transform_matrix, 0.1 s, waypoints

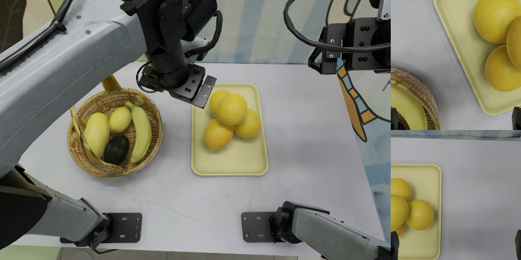R 278 -268 299, 48 2 -88, 2 -100 -1, 98. L 284 18 188, 15 -9 -98, -41 -91 2, 97. Camera 34 -15 577, 38 1 -92, -1 -100 -1
right matrix: 0.876 0.017 0.481 0.278 0.009 -1.000 0.019 -0.268 0.481 -0.012 -0.876 0.299; gripper: 0.098
left matrix: 0.897 -0.414 0.155 0.284 -0.403 -0.910 -0.094 0.018 0.180 0.022 -0.983 0.188; gripper: 0.097

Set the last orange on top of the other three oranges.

right matrix: 0.879 0.012 0.477 0.278 0.002 -1.000 0.022 -0.268 0.477 -0.018 -0.879 0.299
left matrix: 0.879 -0.435 0.197 0.286 -0.430 -0.900 -0.069 0.027 0.208 -0.024 -0.978 0.195; gripper: 0.098
